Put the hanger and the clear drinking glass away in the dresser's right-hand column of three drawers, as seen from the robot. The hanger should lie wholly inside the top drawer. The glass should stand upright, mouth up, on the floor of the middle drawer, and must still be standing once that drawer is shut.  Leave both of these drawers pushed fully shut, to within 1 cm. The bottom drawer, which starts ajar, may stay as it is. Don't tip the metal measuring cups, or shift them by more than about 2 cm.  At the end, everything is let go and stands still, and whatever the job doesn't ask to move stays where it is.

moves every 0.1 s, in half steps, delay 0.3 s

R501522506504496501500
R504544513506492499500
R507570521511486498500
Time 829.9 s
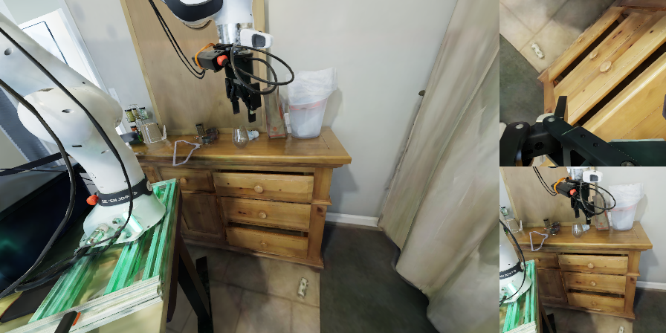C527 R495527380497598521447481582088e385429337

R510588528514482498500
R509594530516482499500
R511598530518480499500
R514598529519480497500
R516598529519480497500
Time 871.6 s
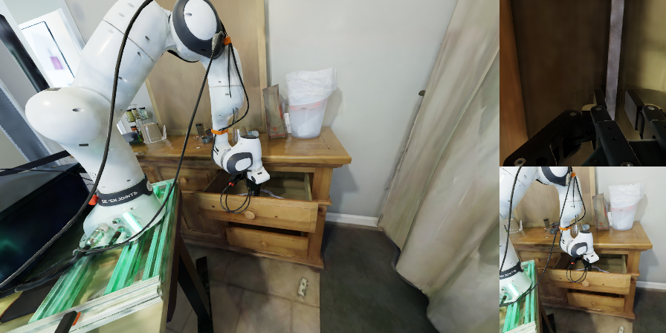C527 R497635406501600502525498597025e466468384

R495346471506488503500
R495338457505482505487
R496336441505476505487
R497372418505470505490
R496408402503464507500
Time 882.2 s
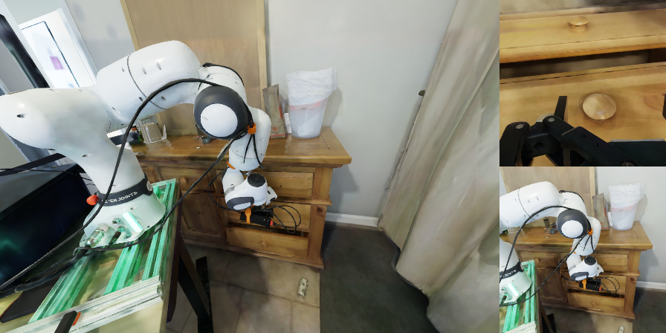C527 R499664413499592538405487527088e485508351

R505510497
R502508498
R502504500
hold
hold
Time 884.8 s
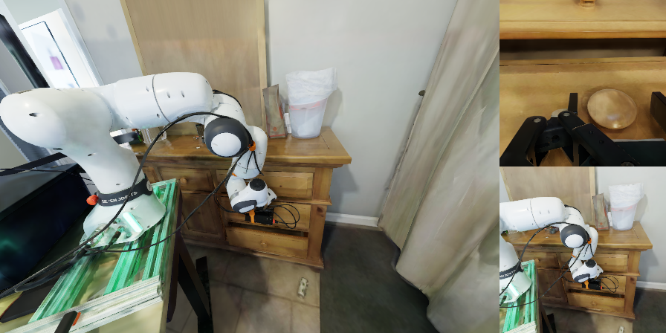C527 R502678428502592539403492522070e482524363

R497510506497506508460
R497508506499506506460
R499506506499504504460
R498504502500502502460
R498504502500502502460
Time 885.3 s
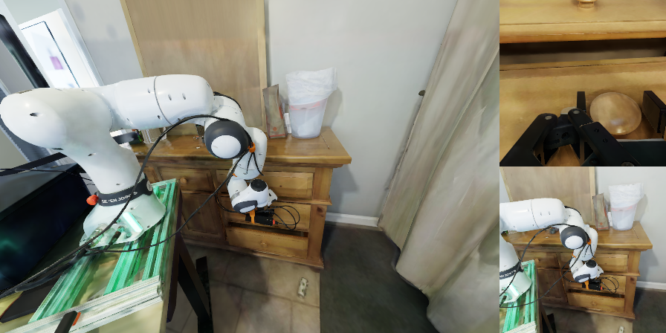C527 R503680428501592539403491524052e482525363

R498504502500502502460
R498504502
R498504502
R496504501
R496504499
R491504480
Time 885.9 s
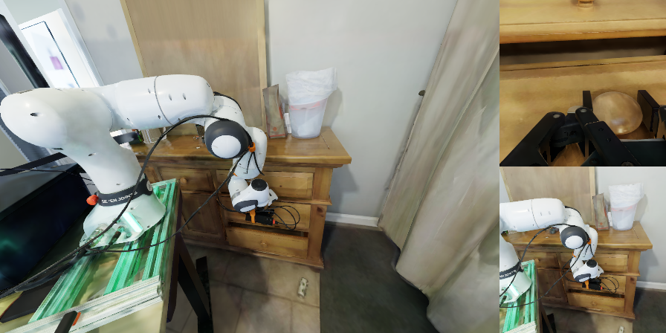C527 R503680429500592539404490525047e482525363

R486504459
R479504430
R471504402
R469504392
R463502377
R463502366
R464502375
R462502370496494497490
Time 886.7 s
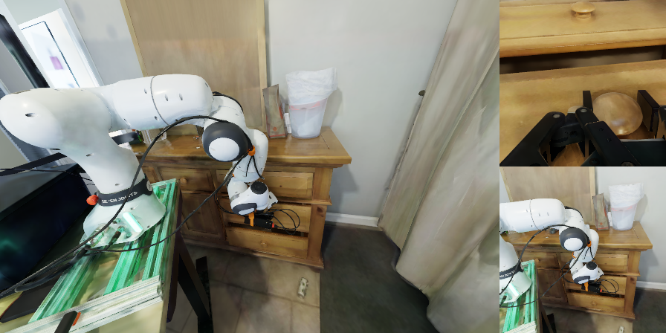C527 R501680423500592539404488527046e483525358

R463502368496494497490
R465502377496494497490
R464500373497494495490
R463500368497494495490
R465500379497494495490
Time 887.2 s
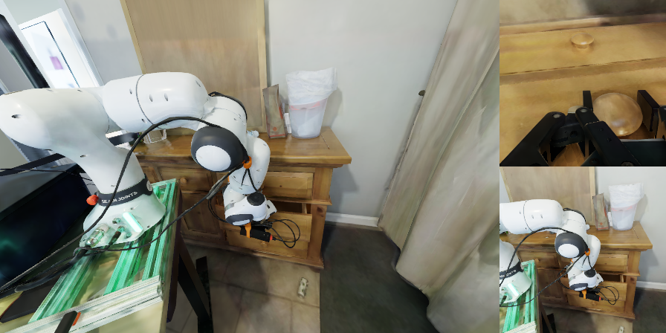C527 R497680407499592540405487528046e483525345

R466500375497494495490
R464500373497494495490
R468500387497494495490
R471500394497494495490
R472500400497494495490
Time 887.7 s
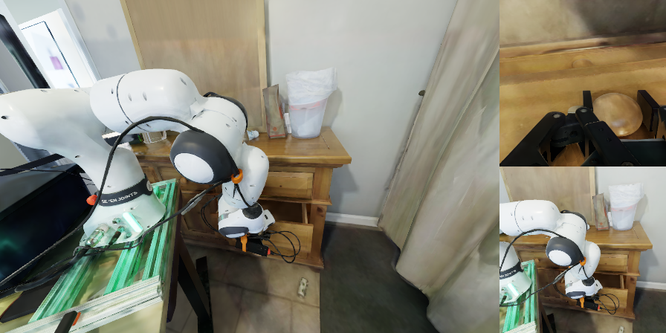C527 R493680391499592540405487528046e481524332

R474500409497494495490
R475500415497492495490
R481500430497492495490
R485500445497492495490
R487500457497492495490
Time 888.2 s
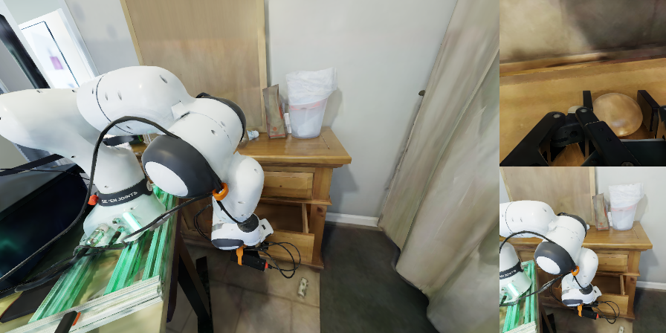C527 R489680379499592540405487528046e479523322

R490500464497492495490
R489500466497492495520
R489500466497492495520
R489500466497492495520
R490496474499492496512
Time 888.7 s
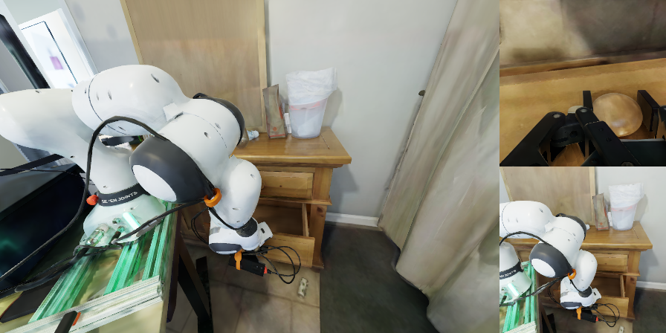C527 R488680375499592540405487528046e477523318

R495490491501492494500
R501486504503496494500
R503486507
R503488507
R499488504
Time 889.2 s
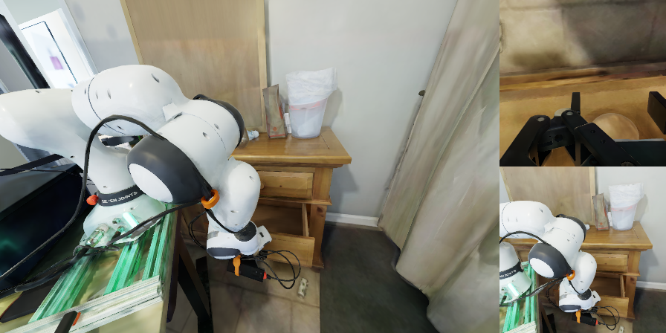C527 R487682370499593538404488526065e477523318

R500490502
R500492502
R502494502
R501478494
R502462488
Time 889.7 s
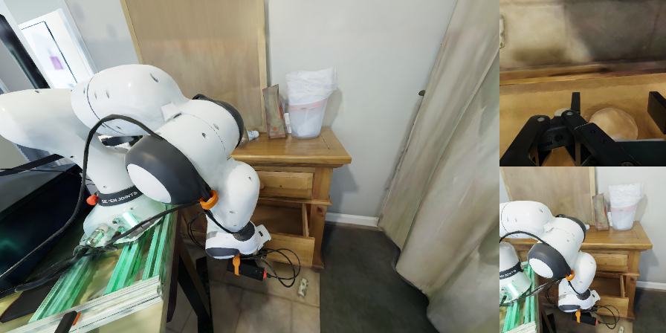C527 R487681371500592539404490525065e477523317

R502428478496500501505
R501400470491500503505
R500372474479502505505
R500354478466506507500
R499346492458510509500
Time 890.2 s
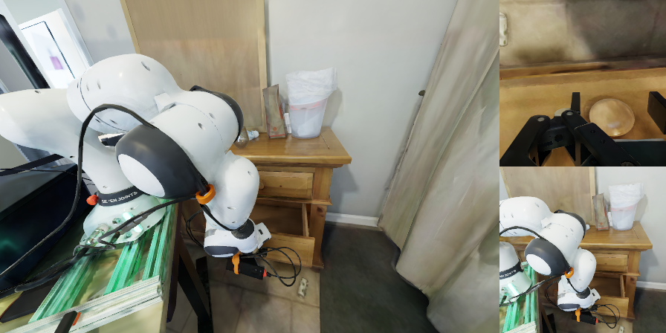C527 R488675370501592539404490526068e477517317

R503340509452512510500
R507340532456514509508
R507344546460518508508
R502360553468520507515
R502376551474522508509
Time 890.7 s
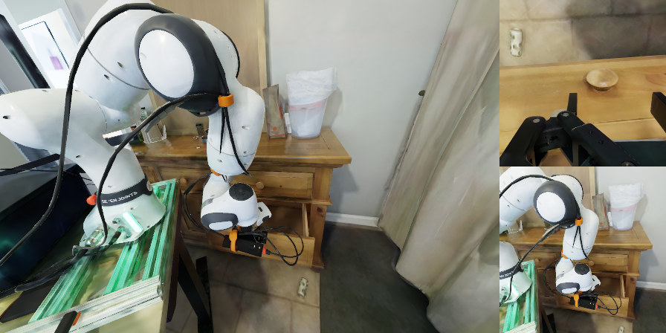C527 R489652369500597523404493529071e481489335

R502402539481520507507
R502424527485520506500
R502454511489516504500
R502476500493514503500
R501490496495510503500
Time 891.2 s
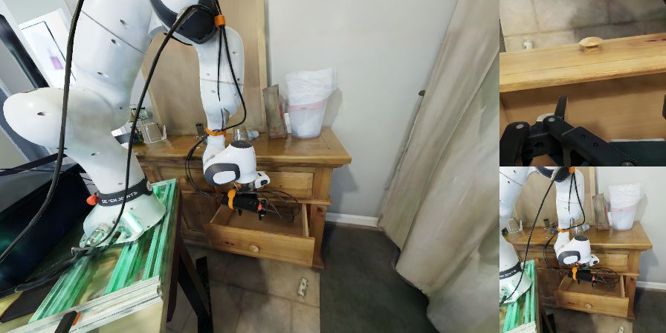C527 R490630380499600508407496536087e471463363

R503498494495510503500
R505500497495510503500
R506498501495508503500
R508498503498506502500
R509498508
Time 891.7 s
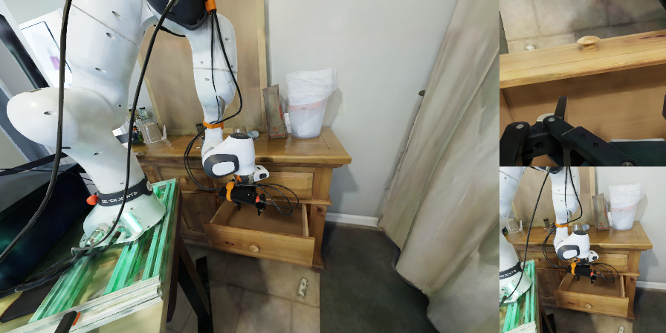C527 R489626381498600506408496539087e466458365

R507498505
R506500501
R502502498
hold
hold
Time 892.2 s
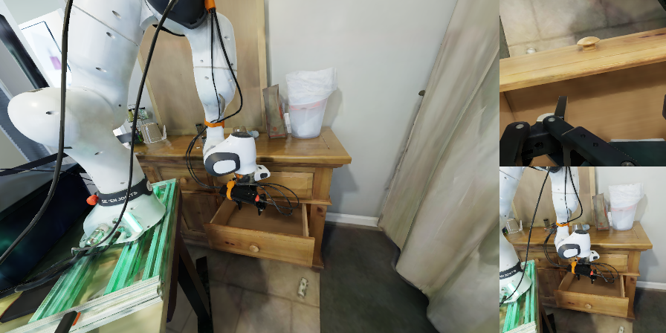C527 R490625381498600505409496542087e466457367

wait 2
R499480506498502500500
R498458512
R496416522494504501500
R495380530492506501500
R490348535490508498500
R486328538490508498500
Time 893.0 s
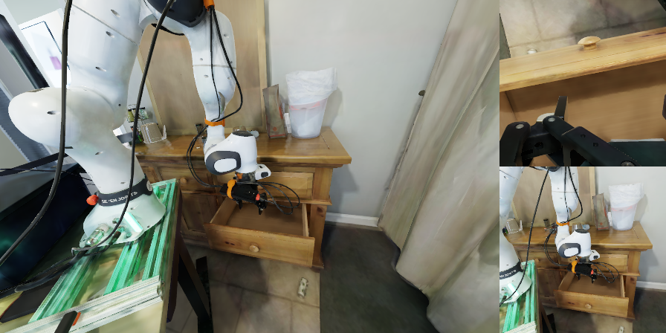C527 R490624382497600504410496542087e463455367

R479322539490510498500
R478322537490510498500
R478328535492508497500
R478334533492508497500
R480342537494510497500
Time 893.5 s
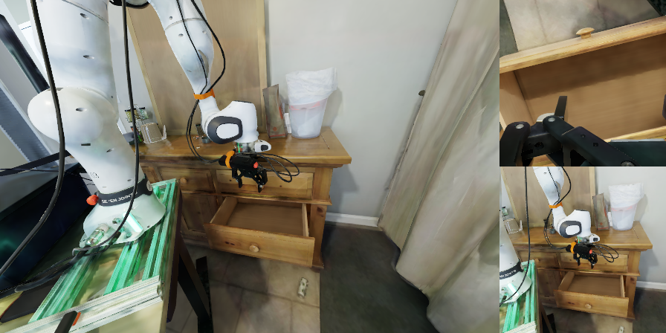C527 R492599390496600497412498547087e440438369

R483348544495510495500
R488354559497510495500
R491360569497508493500
R491368582499510494500
R489376589501510494500
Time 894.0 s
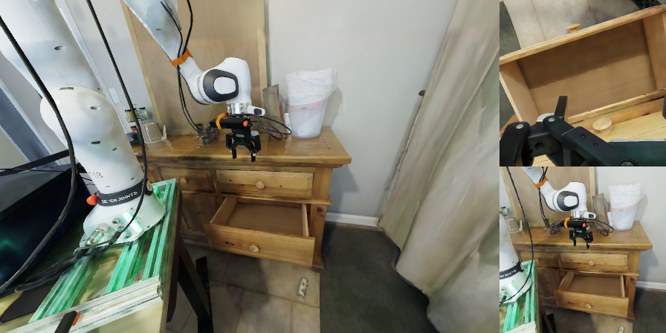C527 R488570400496600494415499553087e417427355

R489386604505512497500
R488396612507512497500
R492424610505512497500
R495448605504512499500
R498468601502510498500
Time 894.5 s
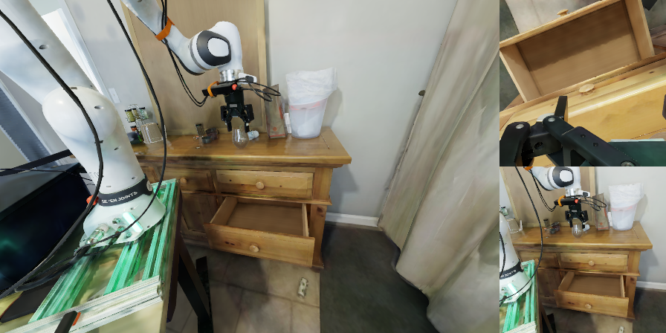C527 R485545416498600496419501558087e405426348

R504488576500508500500
R508508578500508502500
R511522585500508502500
R511530597500508502500
R511528585500506502500
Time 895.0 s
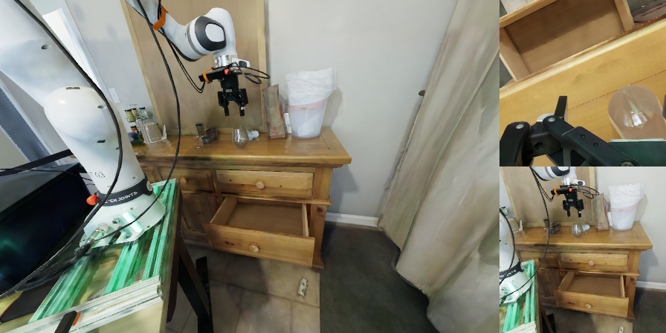C527 R482534433501600500422501563087e405426351

R513536583500506500500
R516542576
R517542570502506500500
R520542566
R519538558
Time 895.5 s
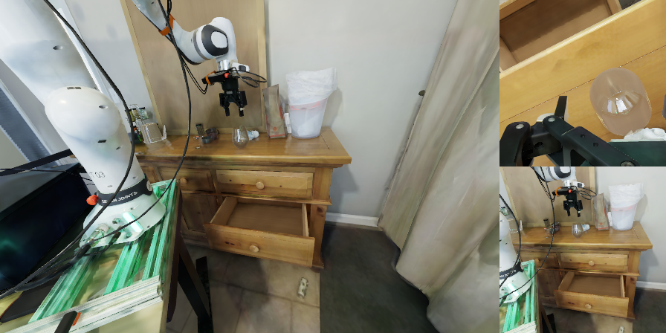C527 R480536445499600499424500565087e411427358

R519530548
R517528543
R518524539
R518524537
R516526537503502496500
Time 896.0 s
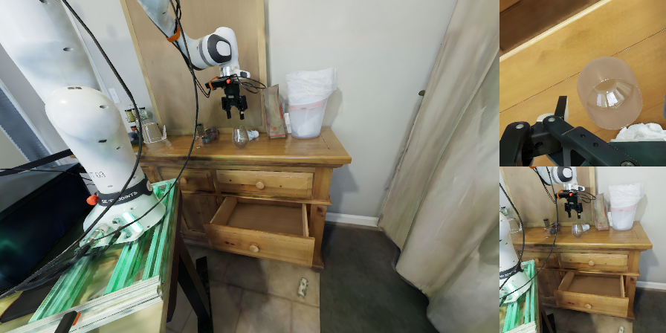C527 R480541452498600499425499567087e416428365

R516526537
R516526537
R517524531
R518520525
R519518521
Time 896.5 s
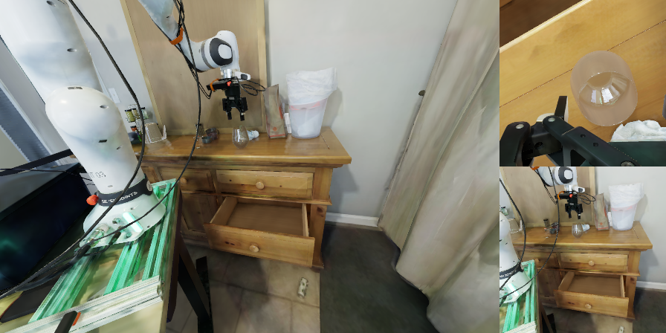C527 R480543456498600499426499567087e418429367

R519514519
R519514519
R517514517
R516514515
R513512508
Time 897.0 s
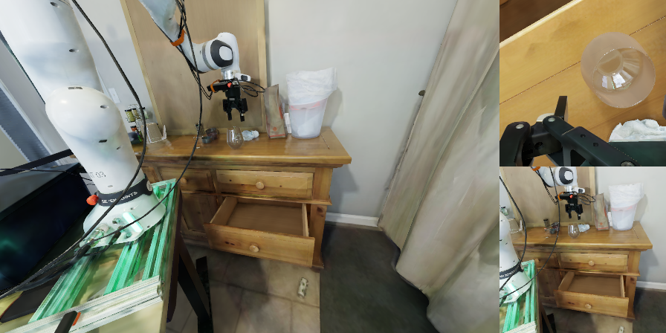C527 R480544457498600499426499567087e419430368

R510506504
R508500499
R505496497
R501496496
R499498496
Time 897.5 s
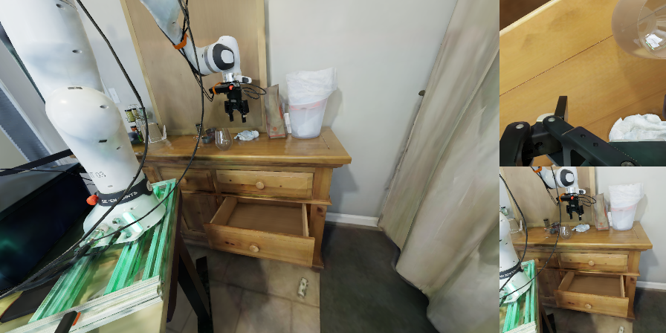C527 R482546460499600500426499567087e421430370

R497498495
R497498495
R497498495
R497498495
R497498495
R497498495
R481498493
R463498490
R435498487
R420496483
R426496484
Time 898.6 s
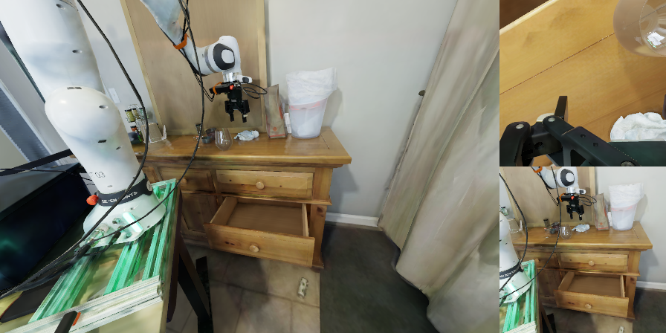C527 R482546460500600500426500567087e420430370

R432496485
R441496486
R447498489
R453500492
R458500495
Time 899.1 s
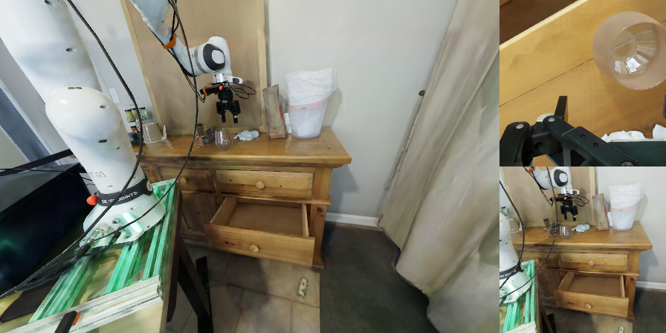C527 R471545458500600498426501567087e415429367

R468500497504504501500
R472500499506504503500
R472498499506504503500
R469498501506502503500
R467498501506502503500
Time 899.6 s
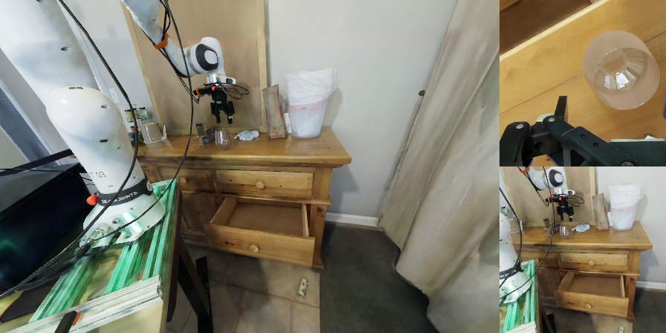C527 R465545456501600498426502567087e412428364

R467498503506502503500
R473500504505502505500
R479500503505502505500
R483500503505504505500
R485500506505504505500
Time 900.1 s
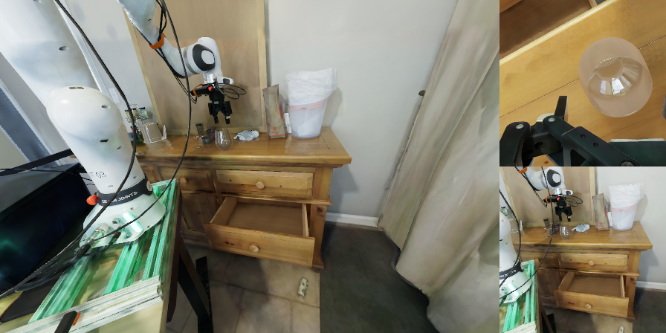C527 R462545456502600498426503567087e410427363

R485500506505504505500
R485500506505502505500
R487498504
R492498501
hold
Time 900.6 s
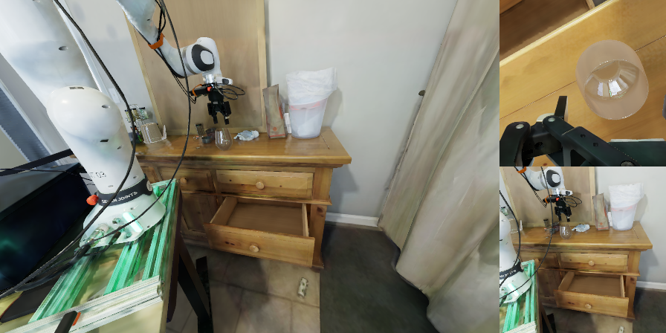C527 R461545456501600498426502568087e410427362

hold
hold
hold
hold
hold
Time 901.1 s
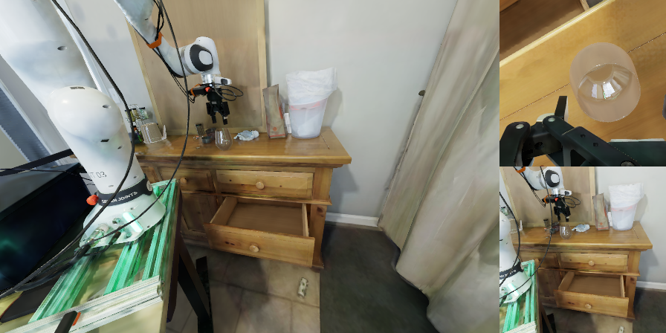C527 R459545456500600500427500568087e409427362

hold
hold
hold
R502514502
R502528500
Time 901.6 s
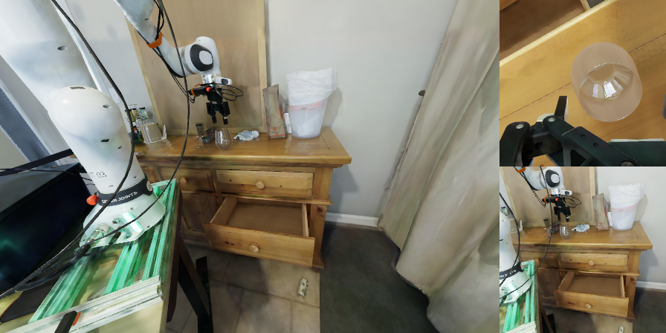C527 R460545456500600500426500568087e409427362

R502542500
R502550502
R504540503
R503538505
R505534505
R505532505
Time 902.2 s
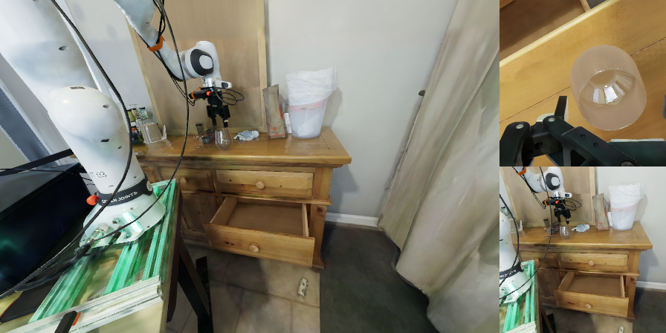C527 R459549455500600501426499568087e410427363

R506528503
R508526503
R508526503
R508526503
R508528501
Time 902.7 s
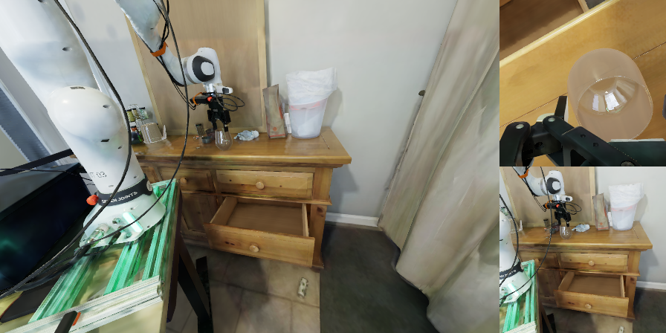C527 R459554456499600501426499568087e412428365

R508522501
R508516501
R510512502
R510508502
R510508502
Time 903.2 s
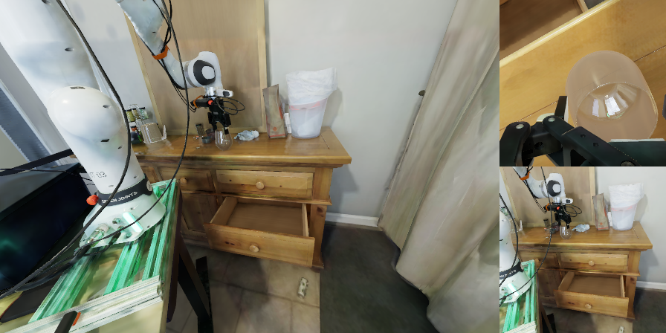C527 R459557456498600501426498568087e413428366

R508506503
R505502505
R501500506
R501496506
R501496504
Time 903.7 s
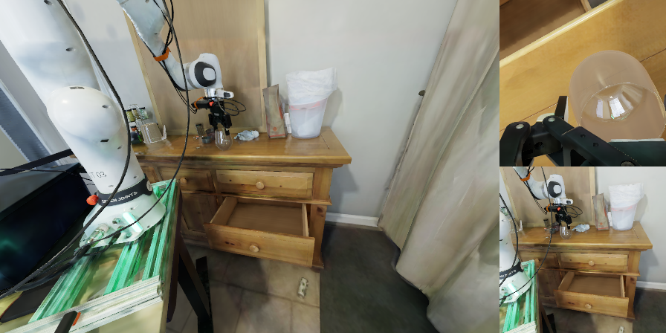C527 R460559455499600500426499567087e414429367

hold
hold
hold
R499500496
R498500498
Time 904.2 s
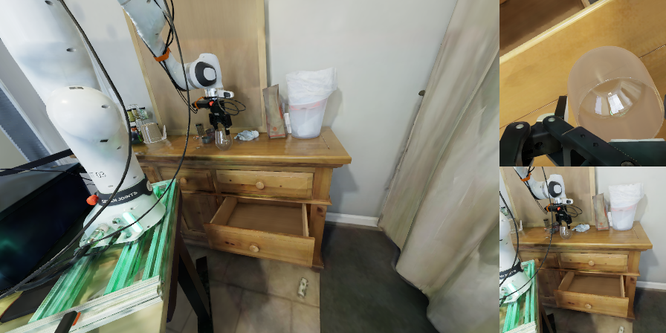C527 R460558456500600501426500568087e414429368

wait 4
R498500498498500500460
R498500498498500500460
R498500498500500500460
R498500498500500500460
R498500498500500500460
R498500498500500500460
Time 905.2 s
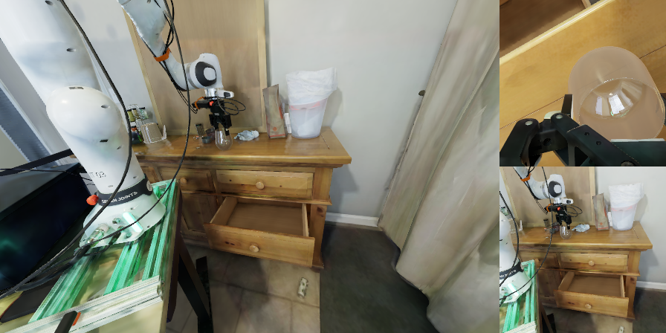C527 R460558456500600500426500568078e414429368

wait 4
R498478498
R498456498
R498420500
R500388502
R499384504
R497394504
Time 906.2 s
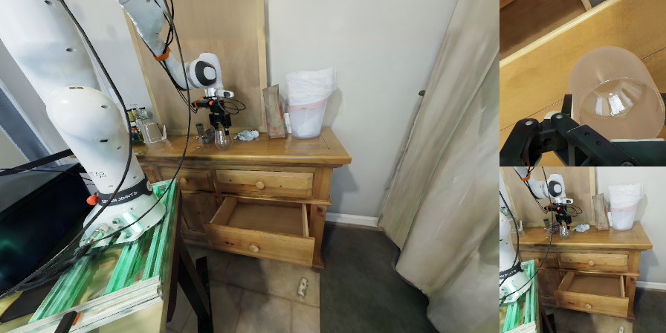C527 R460557456500600499426501568078e414428367

R493430503506500503490
R491460503505500505490
R493480503505500505490
R493488505505498505490
R493490505505498505490
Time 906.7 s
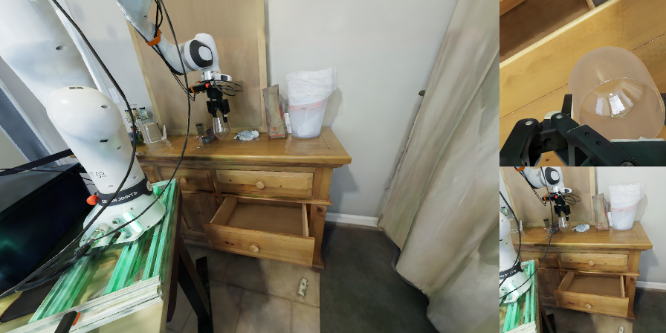C527 R461542455502600498427503568078e408427361

R493490507505498505490
R495488505504498503490
R499490504
R500490502
R500494500
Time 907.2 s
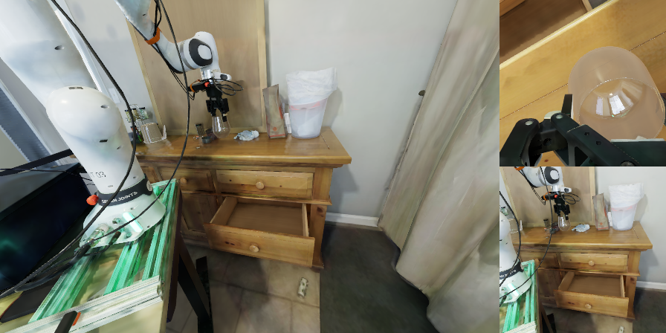C527 R460541456500600499427501569078e408427360

hold
hold
hold
hold
R518502489
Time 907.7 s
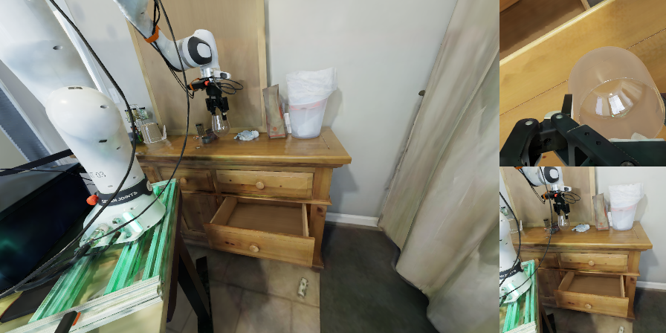C527 R460539456500600500427500568078e407427359

R536502476
R559502461
R575502449
R578502446
R578500442
R576500442
R578500442
R558500457
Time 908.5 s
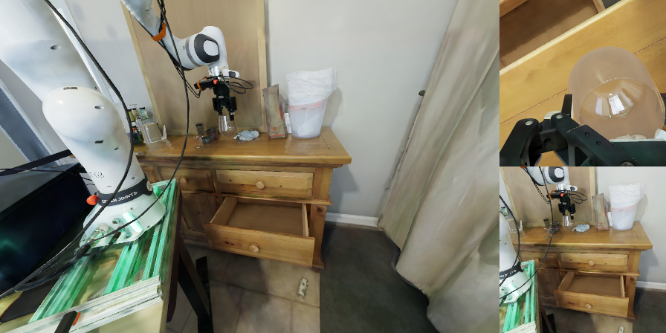C527 R471540449500600500427500568078e408427359

R556504454
R559506449
R568508440
R557508450
R556514444
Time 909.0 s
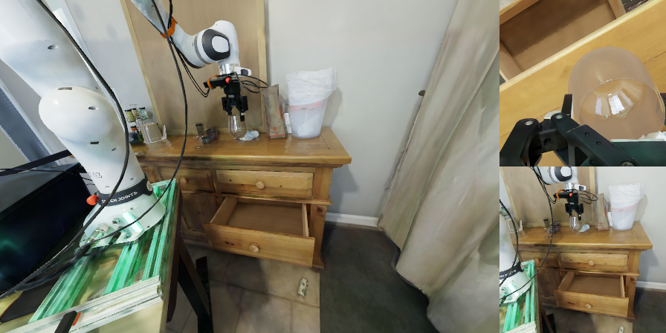C527 R483540440499600501427499569078e410427358

R552522440
R556528428
R546526443
R543532436
R542536432499496494490
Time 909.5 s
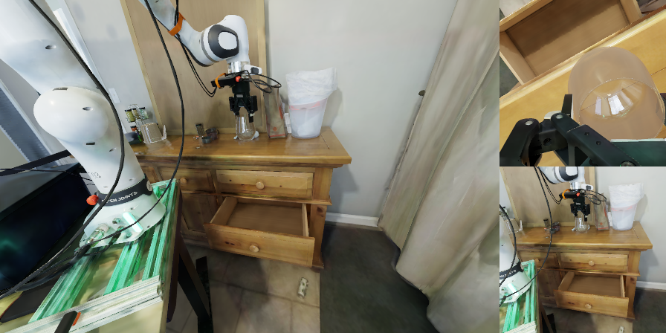C527 R493540429498600501427498569078e411427357

R543544422499496494490
R537538437499498494490
R533542434499498494490
R529548434499498492490
R531556424497498491490
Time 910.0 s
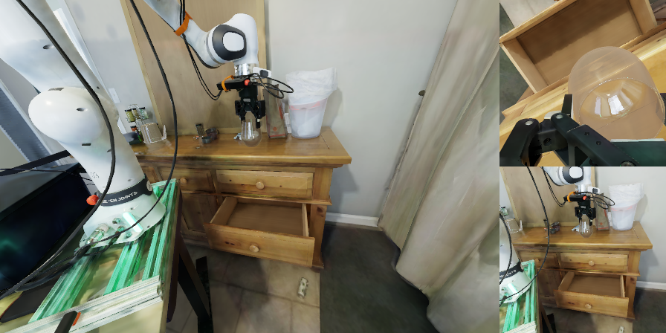C527 R499544417497600501427497569078e412427355

R526548439497498491490
R523560443497496493490
R524570449497496493490
R525586445497496493490
R524572455497496493490
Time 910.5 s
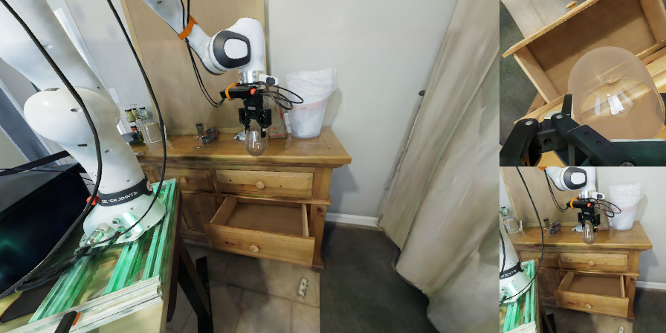C527 R503550405497600501428497569078e414427354

R520580465497496493490
R518588475497496493490
R518600477497496491490
R515584482497498493490
R512588486497498493490
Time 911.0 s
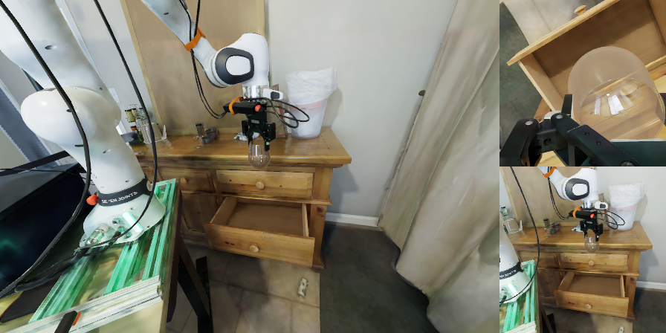C527 R505561397497600501427497569078e419428356

R513592492497496493490
R513602494497496493490
R511584494497496493490
R509590495497496495490
R511594496499496494490
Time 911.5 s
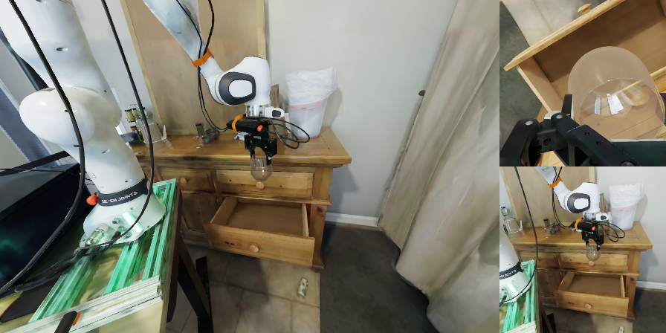C527 R506576396498600501428497569078e429431360

R512602498499496494490e575550551
R512584500499496496490e562542544
R512590502
R515594507
R515602507499498494490
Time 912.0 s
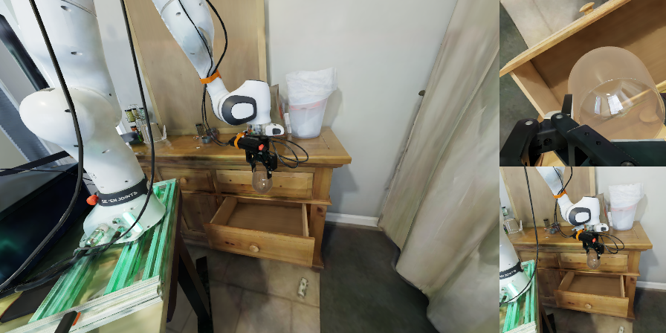C527 R505590395498600501427498569078e440436365

R513586504499498494490
R512592504
R511596506
R511604508
R509586508
